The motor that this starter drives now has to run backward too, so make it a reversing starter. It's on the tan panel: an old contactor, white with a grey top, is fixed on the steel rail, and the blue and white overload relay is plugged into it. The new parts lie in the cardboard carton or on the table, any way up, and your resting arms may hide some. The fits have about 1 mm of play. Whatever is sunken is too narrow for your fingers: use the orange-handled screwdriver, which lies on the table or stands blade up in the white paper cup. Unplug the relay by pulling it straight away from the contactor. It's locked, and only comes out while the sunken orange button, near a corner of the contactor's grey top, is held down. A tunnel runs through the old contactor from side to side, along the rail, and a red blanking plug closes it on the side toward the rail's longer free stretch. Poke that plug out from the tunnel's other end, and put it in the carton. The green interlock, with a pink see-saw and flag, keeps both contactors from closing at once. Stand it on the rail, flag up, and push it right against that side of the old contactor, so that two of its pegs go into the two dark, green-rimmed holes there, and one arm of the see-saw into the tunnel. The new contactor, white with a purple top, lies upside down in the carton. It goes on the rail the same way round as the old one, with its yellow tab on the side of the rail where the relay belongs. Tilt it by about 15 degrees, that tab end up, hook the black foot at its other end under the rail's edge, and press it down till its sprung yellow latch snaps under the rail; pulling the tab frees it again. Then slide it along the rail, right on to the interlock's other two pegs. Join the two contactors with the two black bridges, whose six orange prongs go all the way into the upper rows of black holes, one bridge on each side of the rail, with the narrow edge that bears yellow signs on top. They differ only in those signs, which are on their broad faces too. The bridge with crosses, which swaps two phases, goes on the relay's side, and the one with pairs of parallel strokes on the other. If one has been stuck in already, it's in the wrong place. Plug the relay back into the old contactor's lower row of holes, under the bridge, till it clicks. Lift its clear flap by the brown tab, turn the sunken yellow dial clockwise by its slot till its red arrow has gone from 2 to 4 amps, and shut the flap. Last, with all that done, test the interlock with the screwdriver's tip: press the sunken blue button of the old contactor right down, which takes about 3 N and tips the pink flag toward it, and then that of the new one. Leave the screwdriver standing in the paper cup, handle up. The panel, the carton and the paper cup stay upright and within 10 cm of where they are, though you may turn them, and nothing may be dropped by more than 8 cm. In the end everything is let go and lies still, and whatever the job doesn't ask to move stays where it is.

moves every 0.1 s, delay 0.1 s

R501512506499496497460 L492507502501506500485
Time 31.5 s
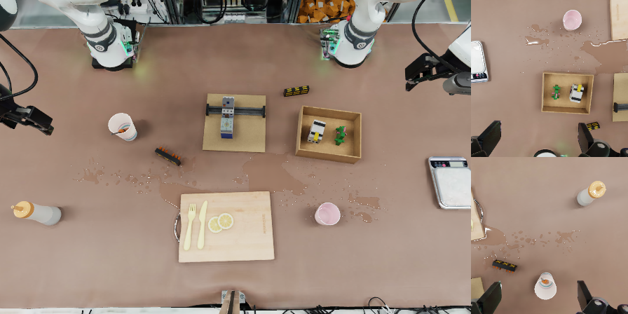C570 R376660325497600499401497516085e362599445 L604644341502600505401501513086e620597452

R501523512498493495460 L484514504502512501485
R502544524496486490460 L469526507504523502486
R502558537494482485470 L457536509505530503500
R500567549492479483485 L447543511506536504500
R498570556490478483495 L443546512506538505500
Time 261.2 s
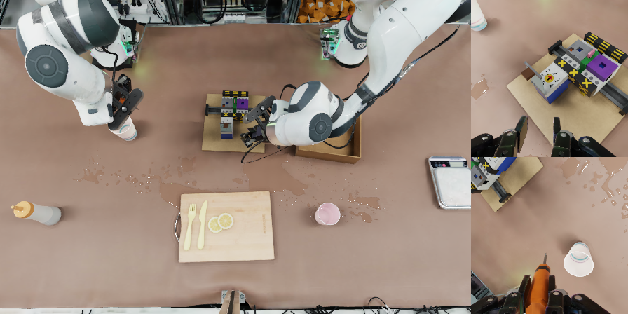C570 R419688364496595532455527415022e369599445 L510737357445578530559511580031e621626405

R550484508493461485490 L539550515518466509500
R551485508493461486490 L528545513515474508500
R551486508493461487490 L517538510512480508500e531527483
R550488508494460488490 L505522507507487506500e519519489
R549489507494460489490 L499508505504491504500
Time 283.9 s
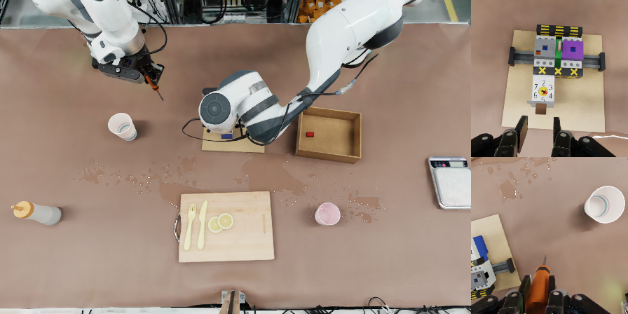C570 R429700387502600505404501526022e355596474 L487726360501594535600499499031e583643405

hold
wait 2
L501508503
L500515505
L500521506
L498524505500499501500
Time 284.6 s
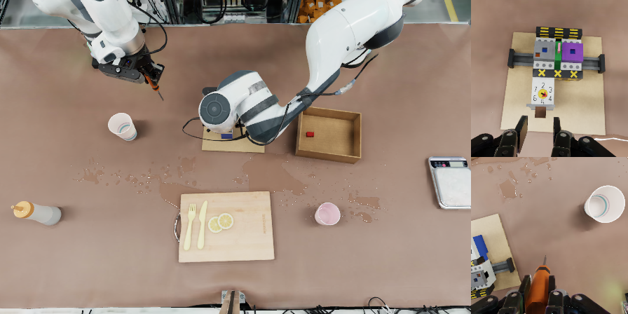C570 R429700387502600505403501526022e355596474 L488728363502593536600498498031e583643405

L497524504
L497523503
L497518501
L497513499
R501499499 L496508497
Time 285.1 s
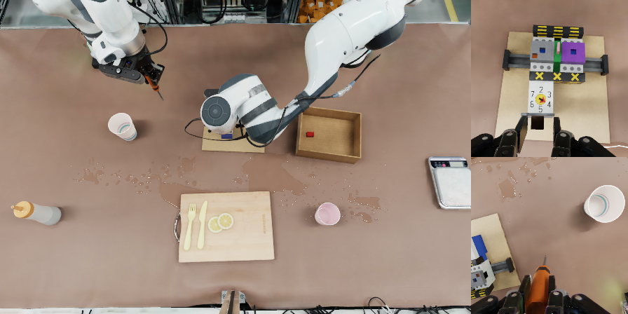C570 R429700387502600505403500526022e355596473 L488733365503593536600498497031e584643404

R501499499 L496506496
L495505496
L495505496
L496505497499499501470
L497505499500499501470
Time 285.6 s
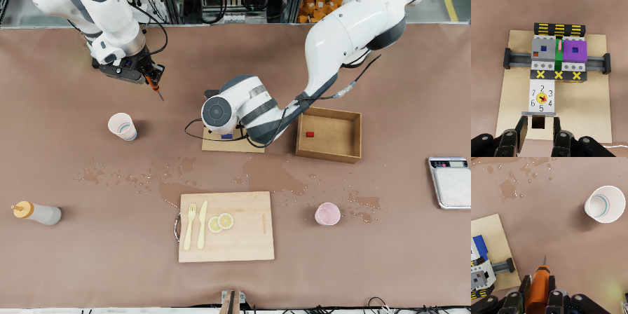C570 R430700387502600505403501526022e355596473 L487734364501593536600500498022e584643404

L498504499500499501472
L500503500500499500485
L500503500500499500485
L500503500500499500485
L500503500
L500503500
L500503500
L500503500
L500503506496500500490
L500503513491500500490
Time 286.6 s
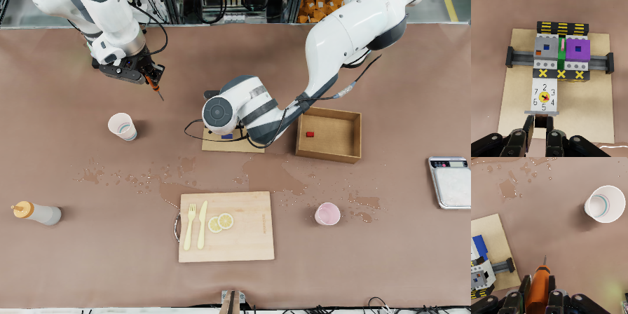C570 R430700387502600505403500526022e355596473 L487734364499594535600501500016e586640405

L501505520486501500490
L502506527482501499490
L502510532481501499490
L502514535481501499490
L503519537482501498490
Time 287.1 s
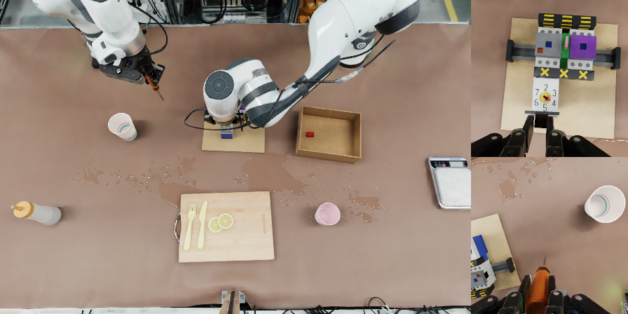C570 R430700387502600505403500526022e355596473 L486734368498599516600502500016e589632409

L504524537482501498490
L503529534482501498490
L503532528482501498490
L502530519483501498490
L502525510484501499490
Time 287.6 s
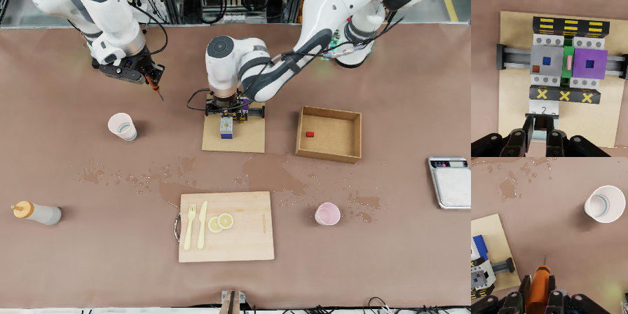C570 R430700387502600505403500526022e355596473 L487742379499600495600501501017e589623417

L502518503485501499490
L502512499486501498490
L500500500500500500490
hold
hold
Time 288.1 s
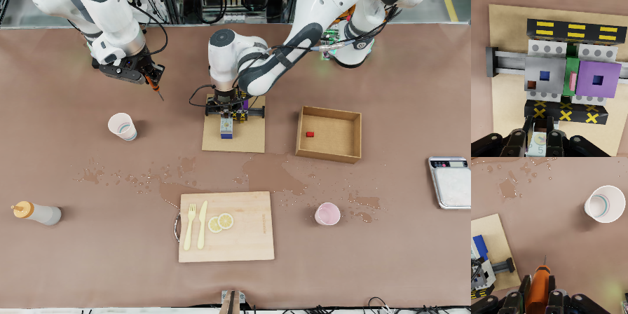C570 R430700387502600505403500526022e355596473 L487747381498599487600502502016e587622419

hold
hold
hold
hold
hold
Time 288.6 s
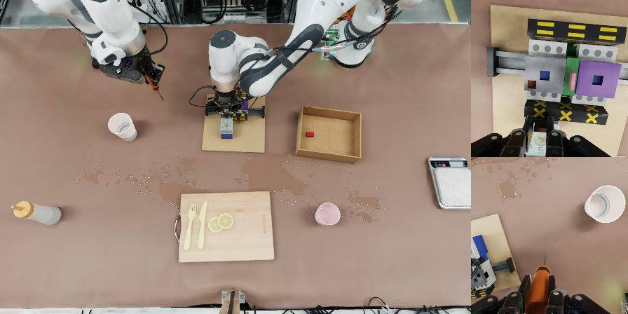C570 R430700387502600505403500526022e355596473 L487747381498599488600502502016e587622419

hold
hold
hold
hold
L500500500499500499514
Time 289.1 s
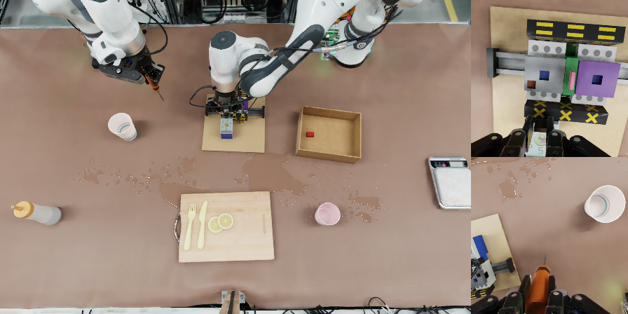C570 R430700387502600505404500526022e355596473 L487747381498599489600502501016e587622419

L500500500499500499514
L500500500499500499514
L498499499499499500507
L497495496
L497495496
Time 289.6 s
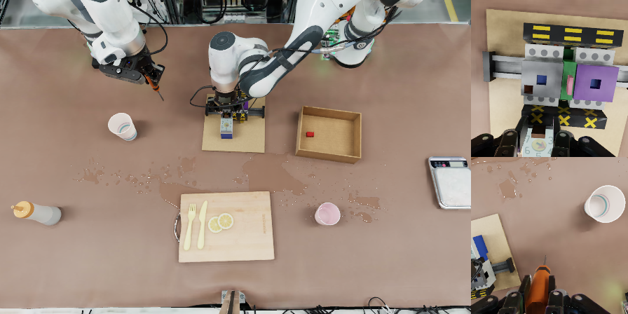C570 R430700387502600505404500526022e355596473 L487748382499599490600501501030e587623419

L498495496
L498496496
L499497497
L500497498
L501498499
L502487501
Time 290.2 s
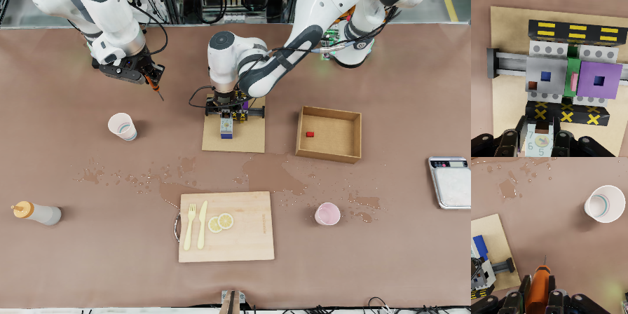C570 R430700387502600505404500526022e355596473 L486747381499599489600502502030e587622420

L502477502
L503468503
L504463505
L506471505
L508481504
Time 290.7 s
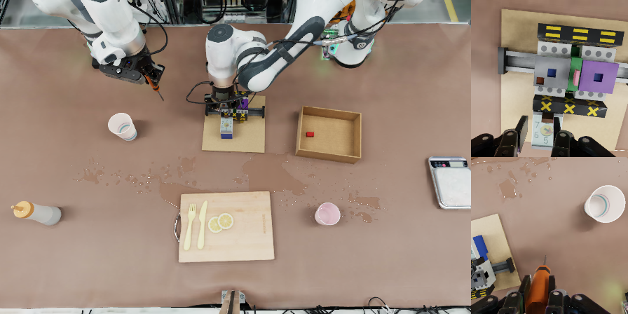C570 R430700387502600505404500526022e355596473 L485738382498599487600502503030e588620422

L509492503
L509498503502502499500
L509500504502502499500
L509500504502502499500
L508500503
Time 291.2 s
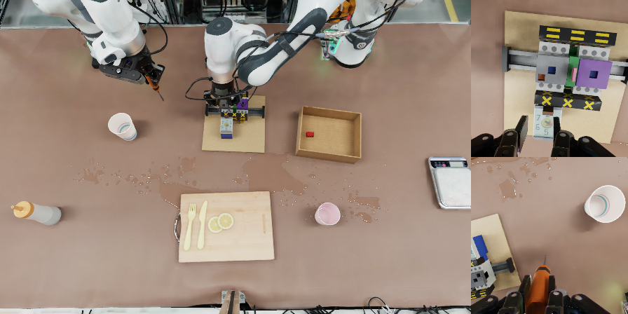C570 R430700387502600505404500526022e355596473 L486737382499599487600502503030e589618423

L506499502
L504499502
L502498501
L500498501
L500498500
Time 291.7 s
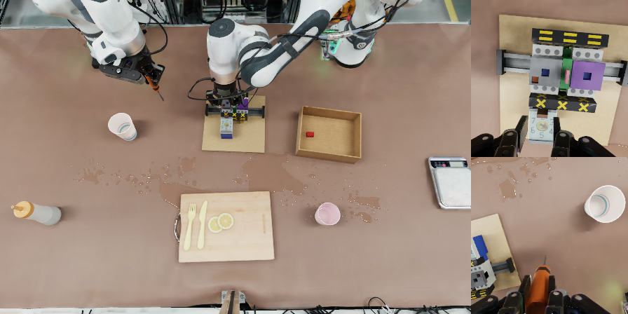C570 R430700387502600505404500526022e355596473 L487737383499599488600501502030e590618423

hold
hold
hold
hold
hold
R512502501 L511496497501498500540
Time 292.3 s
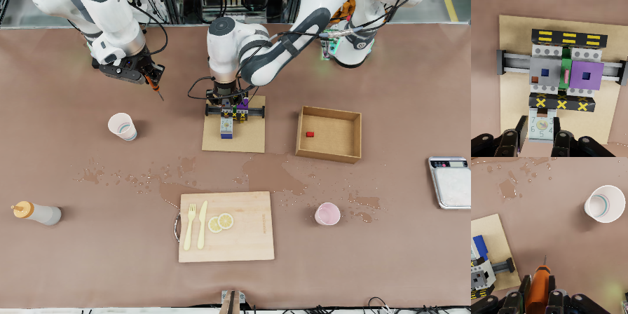C570 R430700387502600505404500526022e356596473 L487737383499599488600501502031e591616424

R524504503 L523492493501496500540
R546508506499501501490 L546484487502493501540
R564512506 L564477482502491501540
R579517506 L577471479501490502530
R586520504499501501490 L583468478500489502519
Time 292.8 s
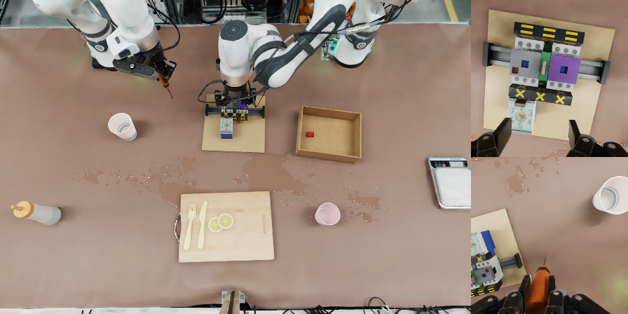C570 R446701392501600503404500527022e362596467 L505731377500600494599501513081e599610430

R588522502 L585468480500488501508
R588522501 L584468482499488501500
R584521499499500502490 L582468482499488501500
R581519498 L581468481499488500500
R568517496498500502490 L581468480499488500500
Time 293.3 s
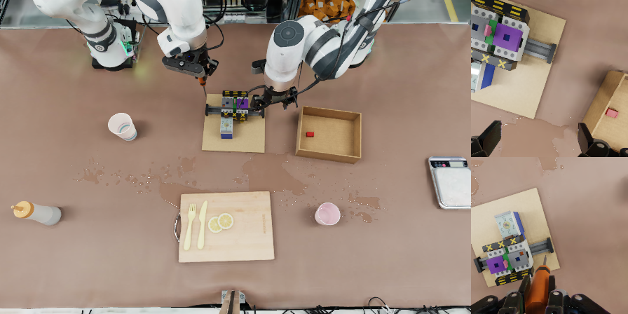C570 R474707396500600503404499529022e376599456 L533721370499600498596502528085e609600446

R555516495 L581467480499488499500
R534517493 L581467479500489499500
R518518492 L580467479500489499500
R508513492 L576468480501489499500
R504508492 L572470481501489499500
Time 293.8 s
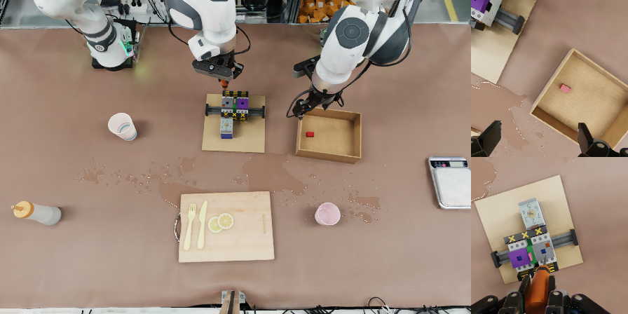C570 R487713397498600504404497529022e387603448 L568709362500600500589500545085e611597463

R503503493 L556476486501492499500
R503501493 L541481489501494500500
R503501493 L521488494501497500500
R503502493 L508492496
R502502494 L500494497
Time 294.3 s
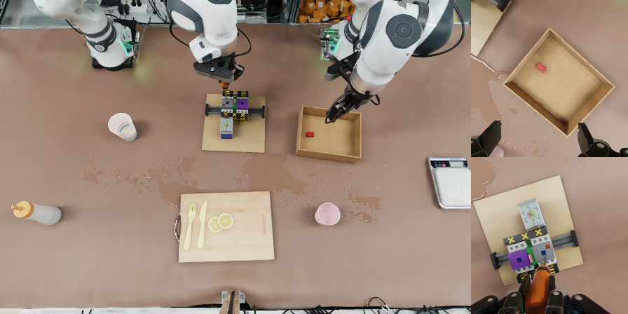C570 R488713396498600503404498529022e388604447 L581705359500600501586499551085e612597467

R502502496 L498495497
R502502498 L498495497
R501502498 L498495497
L498495497
L498495497
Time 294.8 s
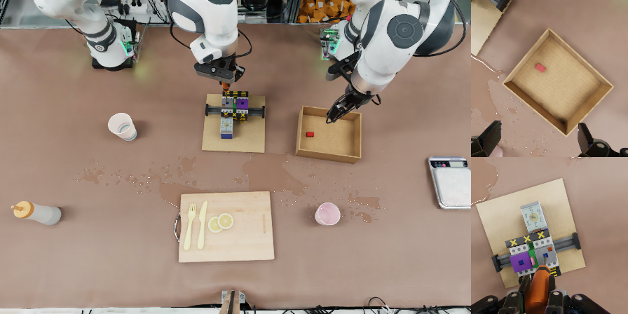C570 R488714395499600502404498529022e388604447 L581704359500600501586499551085e612597467

L499497498
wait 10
R499501501
R500504502
R500506503500501499490
R500508504
R500509504
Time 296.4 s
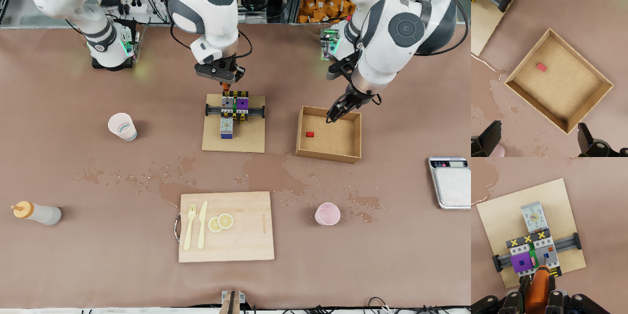C570 R489714395499600502404499529022e389604447 L581703358500600501586499551085e612597467

R499511505
R499509505
R498507504
R498505504
R498504503
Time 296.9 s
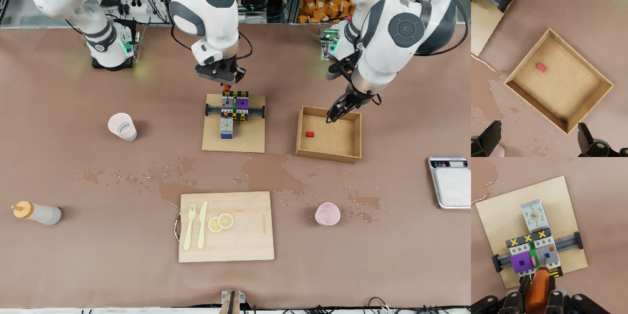C570 R489716396499600502404499529022e389604446 L581704359500600502586499551085e612597467

R498504503
R498504503
R498503503
R498502503
R499500502
R499499502
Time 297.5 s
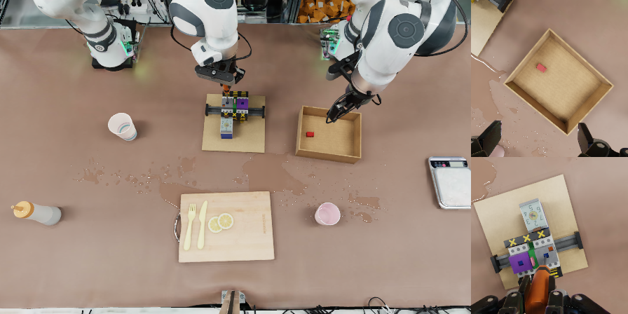C570 R488718396499600502404499529022e389604446 L581704359500600502586499551085e612597467

R499498501
R499498501
R499498501
R499498501
R499498500
R499498500
R499498500
R499498500
R499498500
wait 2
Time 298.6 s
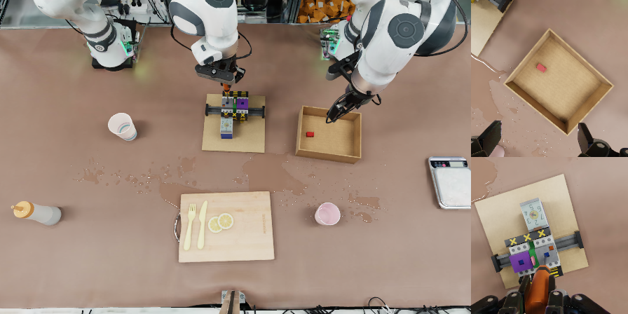C570 R489717396500600502404499529022e389604447 L581704359500600502586499551085e612597467

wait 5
R499501501
R499503501
R499504501
R500505500
R501506500
R501508500
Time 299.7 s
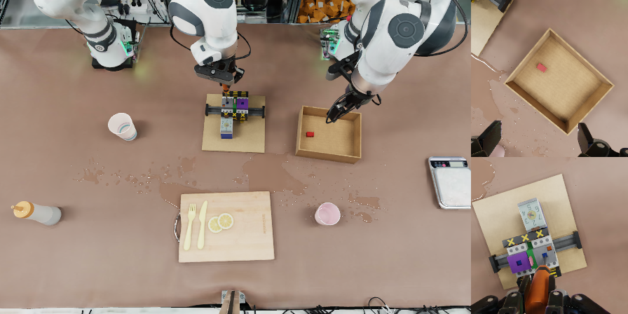C570 R488718397500600502404499529022e389604447 L581704358500600502586499551085e612597467

R501511500
R501514500
R501516500
R501519500
R501519499
R501519499
R501519499
R501519499
R501519499
R501519499
R501519499
R501519499
R501519499
R501519499
R501519500
R501519500
R501519500
R501519500
R501519500
R501514499
R501510499
R502505499
R502500499
R502497499
R502493499
R502496499
R502499500
R502500500
R502501500
R502501500
R502501500
R502501500
R502501500
R502501500
R503501500
R503501499
R503501499
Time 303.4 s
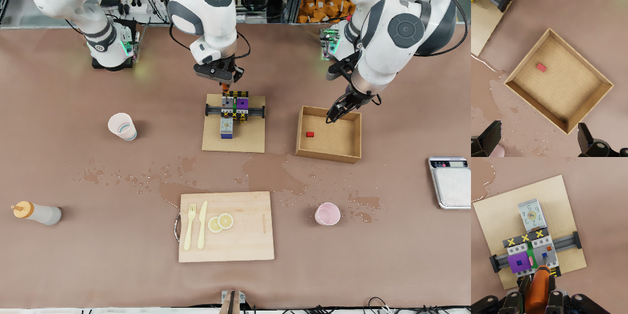C570 R488717397500600501404499529022e388604447 L581704358500600502586499551085e612597467

R503501499
R503501499
R503501499
R503501499
R502502500
R502501500
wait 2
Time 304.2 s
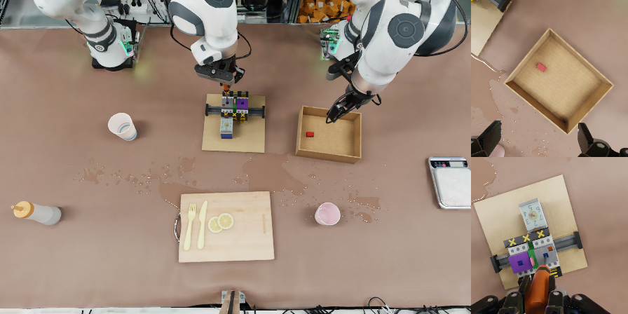C570 R488717396499600502404499529022e389604447 L581704358500600502586499551085e612597467

hold
hold
hold
R499500500
R498500499
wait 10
R499501500
R499503500
R499504500
R499505500
R499507500
R499510500
R499512500
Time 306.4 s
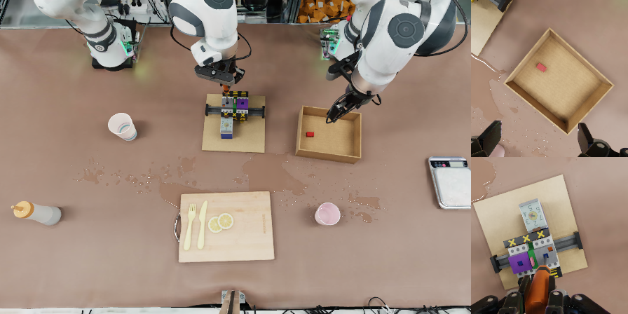C570 R488718396499600502404499529022e389604446 L581704358500600502586499551085e612597467

R500513500
R501513499
R502513500
R502511500
R502510500
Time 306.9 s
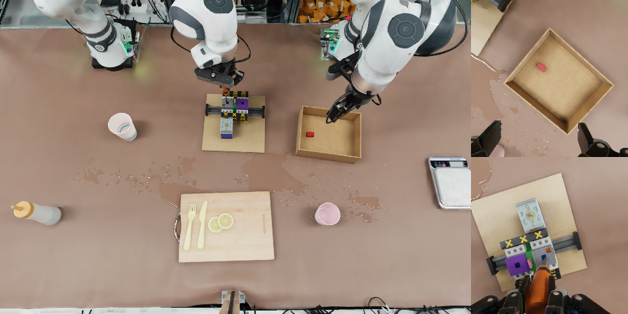C570 R488720396499600503404498530022e390605446 L581704358500600502586499551085e612597467

R502509500
R502508500
R502507500
R502505500
R501504500
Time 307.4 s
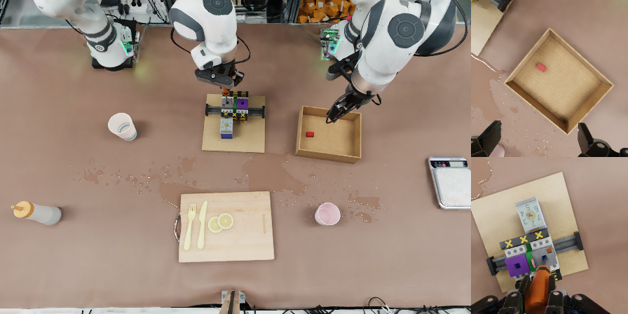C570 R488721396499600503404499530022e390605446 L581704358500600502586499551085e612597467

R501504500
R501504500
R501504500
R500504500
R500504500
R500504500
R500504500
R500504500
R500504500
R500494500
R501485501498499500490
R502473501
R503462502
R512446501
